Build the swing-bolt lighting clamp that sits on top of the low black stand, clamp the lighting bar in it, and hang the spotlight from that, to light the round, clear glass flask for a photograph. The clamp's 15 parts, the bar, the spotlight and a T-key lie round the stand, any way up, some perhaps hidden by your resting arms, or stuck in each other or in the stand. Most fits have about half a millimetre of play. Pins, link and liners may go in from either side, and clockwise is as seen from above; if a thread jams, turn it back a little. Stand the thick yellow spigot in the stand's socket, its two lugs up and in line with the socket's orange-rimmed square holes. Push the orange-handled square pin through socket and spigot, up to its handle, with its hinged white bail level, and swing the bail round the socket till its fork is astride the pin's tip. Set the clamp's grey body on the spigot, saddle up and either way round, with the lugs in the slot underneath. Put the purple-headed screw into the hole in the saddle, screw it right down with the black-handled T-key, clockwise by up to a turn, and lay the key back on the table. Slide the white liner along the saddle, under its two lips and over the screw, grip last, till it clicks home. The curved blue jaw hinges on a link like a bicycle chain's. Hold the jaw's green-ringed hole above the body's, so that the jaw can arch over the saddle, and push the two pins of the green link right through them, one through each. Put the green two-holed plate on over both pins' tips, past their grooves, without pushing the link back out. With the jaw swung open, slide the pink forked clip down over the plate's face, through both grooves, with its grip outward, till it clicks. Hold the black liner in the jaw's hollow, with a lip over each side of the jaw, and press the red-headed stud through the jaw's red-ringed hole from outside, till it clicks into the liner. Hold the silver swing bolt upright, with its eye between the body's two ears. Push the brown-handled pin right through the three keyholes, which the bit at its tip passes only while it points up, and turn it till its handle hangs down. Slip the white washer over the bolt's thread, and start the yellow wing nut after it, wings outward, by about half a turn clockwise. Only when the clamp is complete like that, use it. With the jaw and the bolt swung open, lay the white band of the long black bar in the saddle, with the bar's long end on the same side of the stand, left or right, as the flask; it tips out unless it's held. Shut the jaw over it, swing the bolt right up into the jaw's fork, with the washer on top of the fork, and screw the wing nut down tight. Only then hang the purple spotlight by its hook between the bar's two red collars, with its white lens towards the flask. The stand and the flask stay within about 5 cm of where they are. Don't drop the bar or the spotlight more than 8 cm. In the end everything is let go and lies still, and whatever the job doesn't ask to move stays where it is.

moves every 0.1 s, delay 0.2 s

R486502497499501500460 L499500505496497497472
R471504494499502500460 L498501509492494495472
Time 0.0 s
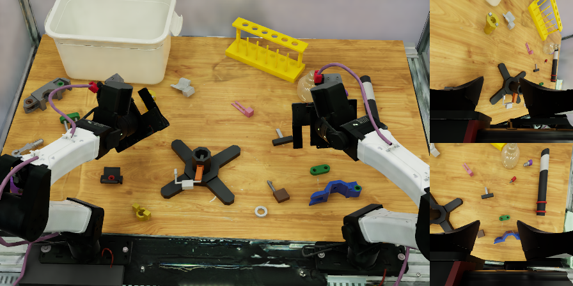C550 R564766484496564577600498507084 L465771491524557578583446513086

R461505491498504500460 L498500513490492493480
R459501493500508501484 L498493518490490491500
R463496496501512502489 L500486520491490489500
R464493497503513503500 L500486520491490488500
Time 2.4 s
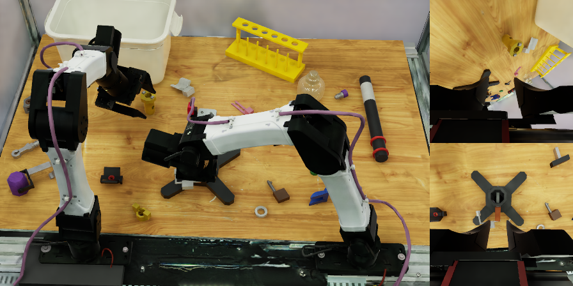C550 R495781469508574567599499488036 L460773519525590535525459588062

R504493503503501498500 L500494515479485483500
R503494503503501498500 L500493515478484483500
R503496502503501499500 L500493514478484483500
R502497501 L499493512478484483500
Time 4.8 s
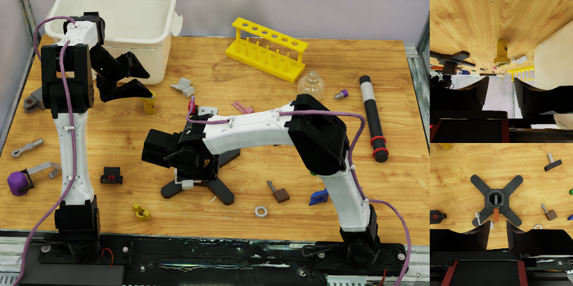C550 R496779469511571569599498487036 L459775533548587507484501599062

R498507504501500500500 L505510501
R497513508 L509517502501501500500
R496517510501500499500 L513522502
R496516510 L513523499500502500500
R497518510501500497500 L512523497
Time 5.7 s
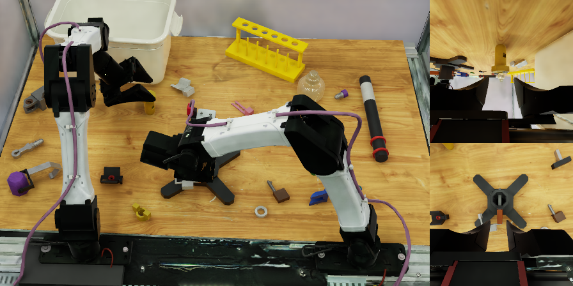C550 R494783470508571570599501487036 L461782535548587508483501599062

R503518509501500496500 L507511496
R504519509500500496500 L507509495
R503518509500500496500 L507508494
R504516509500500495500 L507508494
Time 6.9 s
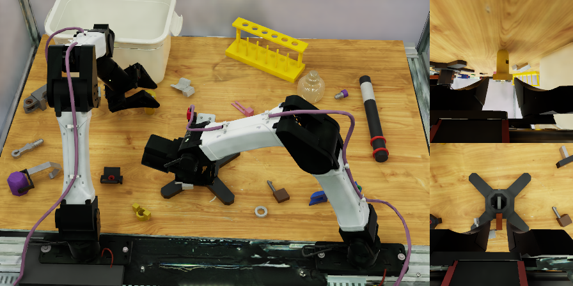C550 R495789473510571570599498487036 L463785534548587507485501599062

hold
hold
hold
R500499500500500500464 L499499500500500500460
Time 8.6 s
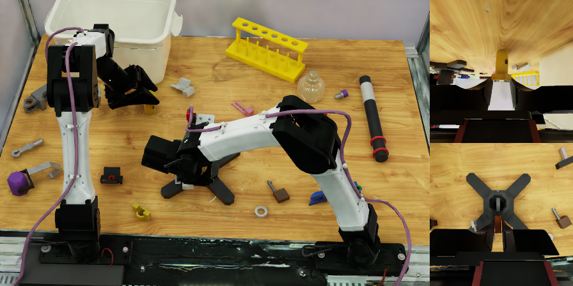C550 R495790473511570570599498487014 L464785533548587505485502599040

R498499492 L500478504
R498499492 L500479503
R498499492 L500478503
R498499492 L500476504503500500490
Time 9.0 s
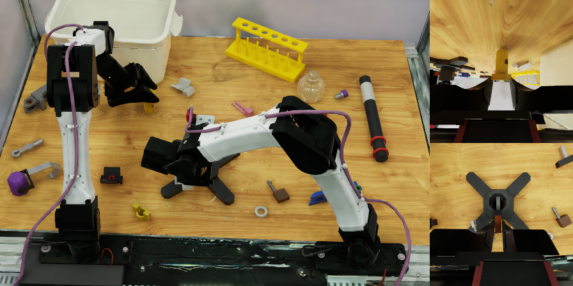C550 R495790473511570570599498487014 L464783533548587504485504599040

R498499492 L500475504504500500490
R498499491 L500475504504500500490
R498499492 L500476503504500500490
R498499494 L500477504504500500490
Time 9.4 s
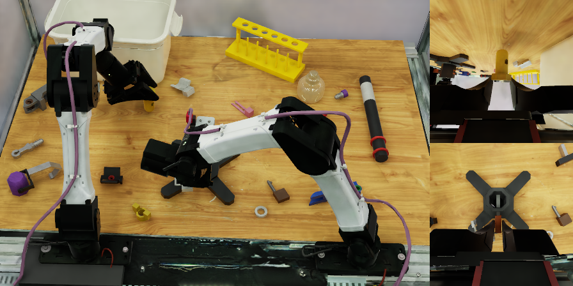C550 R495790471511570570599498487014 L464781533548587503485505599040

R498499497 L500479504505500500490
R498499499 L500480504505500500490
R499499499 L500481504505500500490
R499499499 L500481504505500500490
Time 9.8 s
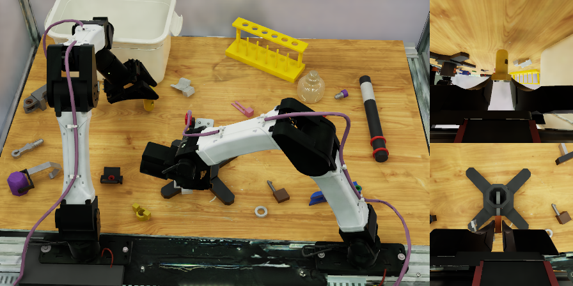C550 R495790470511571570599497487014 L464780533548587503485505599040

L500482504505500500490
L500484504505500500490
L500490503503500500490
L500497501
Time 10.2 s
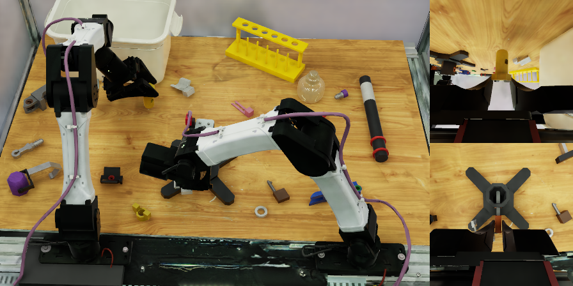C550 R495790470511571570599497486014 L464776534548587506485502599040

L500503500
L500506499
L500505500
L500505500
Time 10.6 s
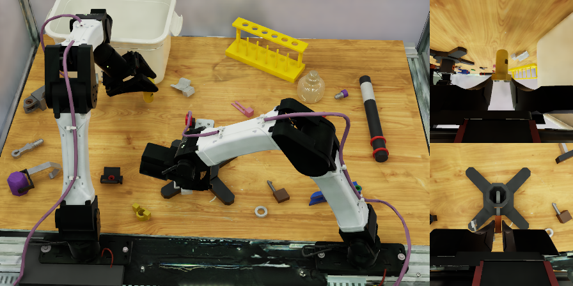C550 R495790470511571570599497486014 L463774534548587507485500599040

L500505500
L500505500
L500505500
L500505500
L500505500
L500505500
L500505500
L500504500
L500502500
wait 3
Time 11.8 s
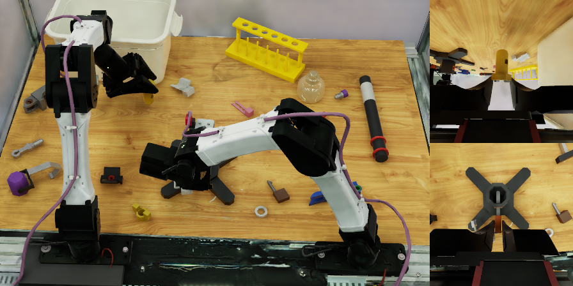C550 R495790470511571570599497486014 L464775534548587507485501599040

R500499495 L507497487500507500490
R499499491 L515494475500514501490
R498499489 L517493470500516501490
R498499487 L522489461500520501490
R497499486 L523486456501522501490
R497499488 L518485458501520501490
R497499487 L519481455501521501490
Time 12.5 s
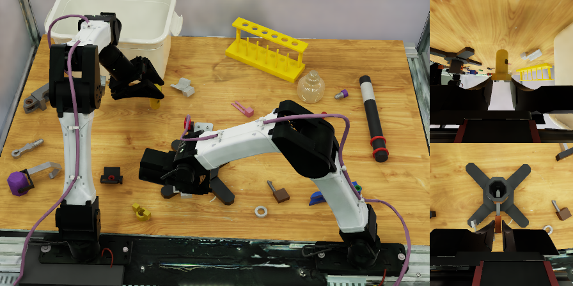C550 R494790466511570570599497488014 L470775527548587498500502600040

R497499487 L519480454501522501490
R497499489 L515482457501520501490
R497499486 L516483453500521501490
R497500485 L516483451500522501490
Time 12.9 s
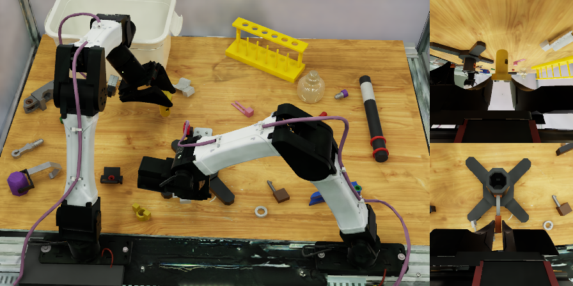C550 R494790462511570570599497488014 L477772517547587489519502598040

R497500486 L513485455500520502490
R497502483 L515484453500521502490
R499504480 L515483452500522502490
R500505480499501499490 L512485456500519502490
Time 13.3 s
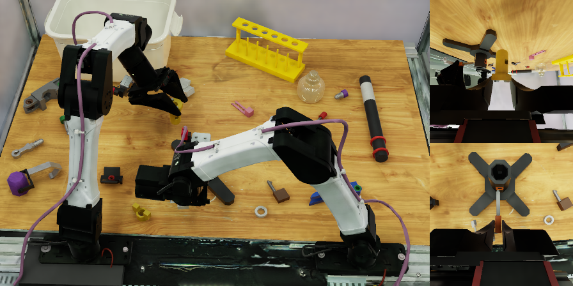C550 R492788458509570571599499488014 L484769507544588480537502593040

R501506485 L513484454500520501490
R503506493 L513483453500521501490
R503506498498502499490 L510485457500519502490
R502506499 L510485457500519502490
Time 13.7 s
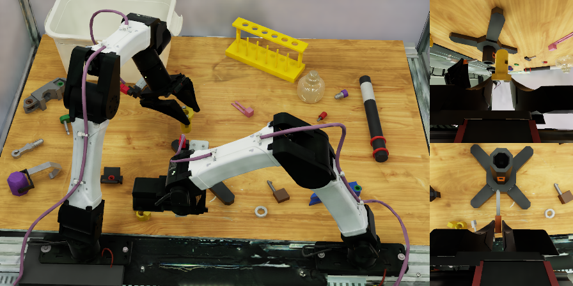C550 R492788453508569572599499489014 L491766497540588473554502584040

R502506500 L507485461500517502490
R502506499 L505484465500516501490
R502506499 L503484470501514501490
R502504499 L501484477501511501490
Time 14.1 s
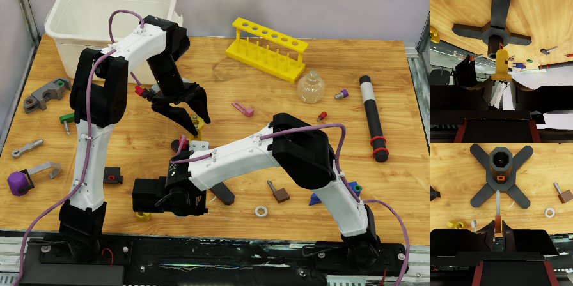C550 R492788453509569572599498489014 L496765487533588465567504574040

R501503499 L499489483502508500490
L497492487502507500490
R500502499 L496496488502506500490
L496499488502505500490
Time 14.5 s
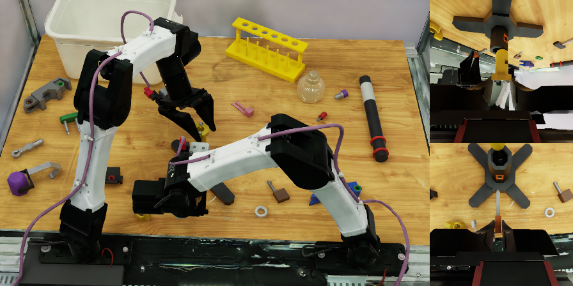C550 R492789453510569572599498488014 L498764482530588462573505569040

L497501487502505500490
L497503487501505500490
L497501489502505500490
L496498491502504500490
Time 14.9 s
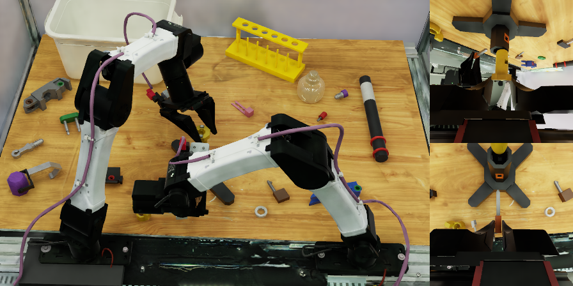C550 R492789452510570571599498488014 L499766481529587461574505567040

L495497492502504500490
L495497493502503500490
L495497493502503500490
L495497492502503501490
L495497493501503501490
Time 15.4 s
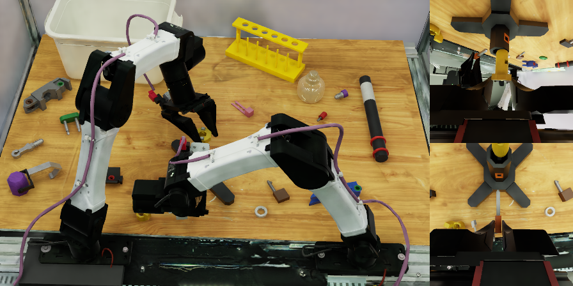C550 R492790452510570570599498488014 L499766480529588462576504565040

L496497495
L497498498
L497499498
L498499498
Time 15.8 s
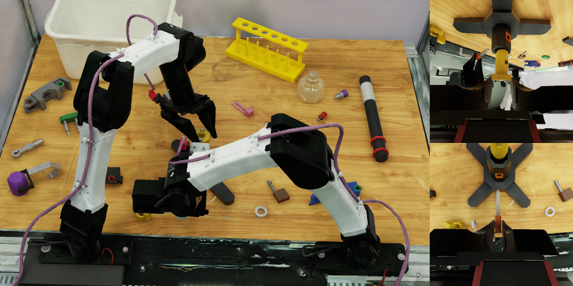C550 R492790452510570570599498488014 L499766479528588463577503563040

L499499498
L499499499
hold
hold
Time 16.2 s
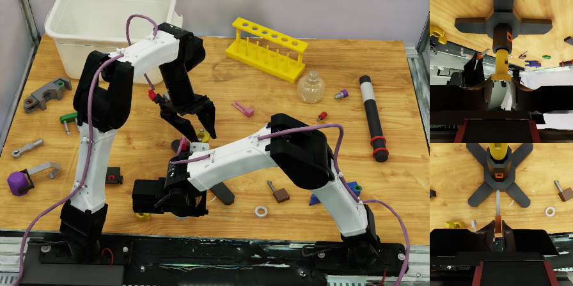C550 R492790452510570570599498488014 L498766478527588462577504563040

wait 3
L500499502499499499490
L500498503
L500499503
L500500504
L501501504
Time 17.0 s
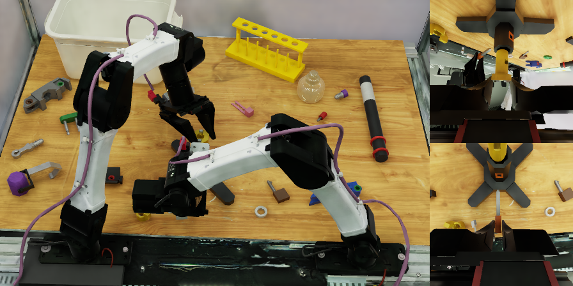C550 R492790452510570570599498488014 L498766478526588461577505563040

L501502504
L501503504
L501504504
L502506503499500498490
L504507501
L504509501
L504510502
L504509502
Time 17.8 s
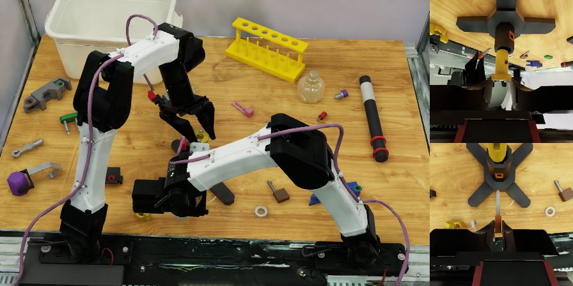C550 R492790452510570570599498488014 L498766477526588460578505563040

L504508503
L504508503
L504508503
L504508503
L504508503
L504507503
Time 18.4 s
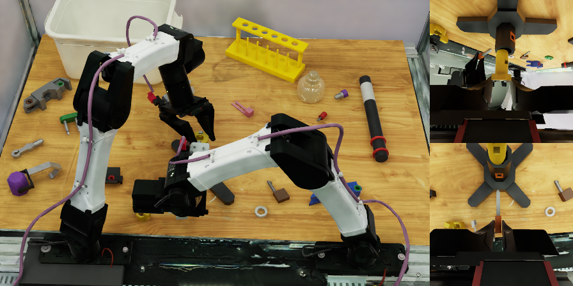C550 R492790452510570570599498488014 L498766477527588460578505563040

L503507504
L502507503
L501505504
L500503506
L499501506
L500499508
L500498509
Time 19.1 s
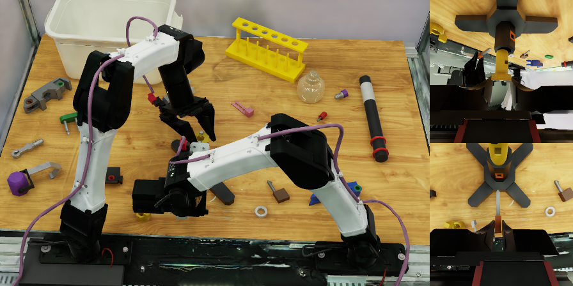C550 R492790452510570570599498488014 L498766477528587459578505563040

L500496510
L500496509
L500496509
L499497506
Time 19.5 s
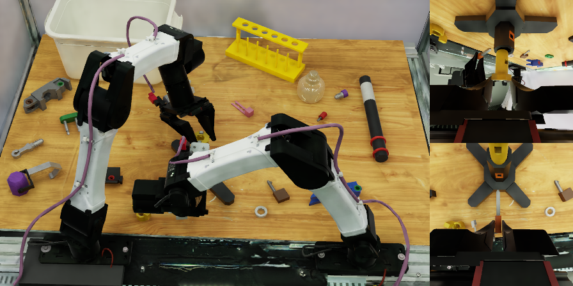C550 R492790452510570570599498488014 L498766478528587460578503562040

L499497506
L499497506
L499497506
L499497505
L498499501
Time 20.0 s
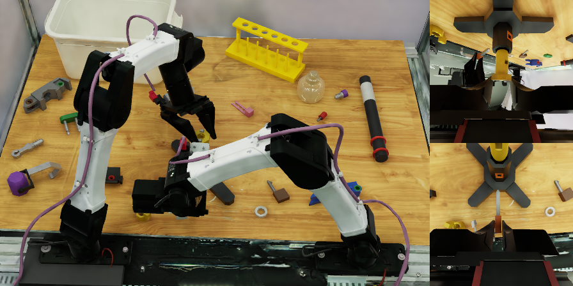C550 R492790452510570570599498488014 L498765479529588461578502563040

L498499499
L498500498
hold
hold
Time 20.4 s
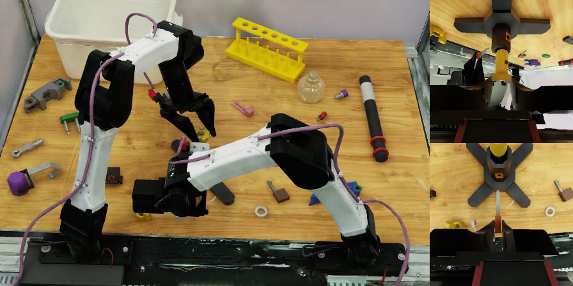C550 R492790452510570570599498488014 L498765479528587460578504563040

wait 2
L501500498
L502499496
L502500496
L502501496
L502502496
L502503497
L502504496
L502506496
L503507495
L504508495
L504508495
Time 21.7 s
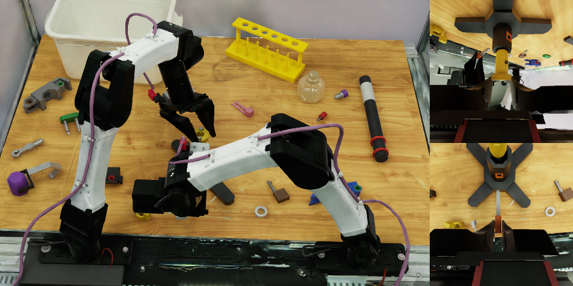C550 R492790452510570570599498488014 L498766479528587460578504563040

L504508495
L503507495
L503507496
L503506497
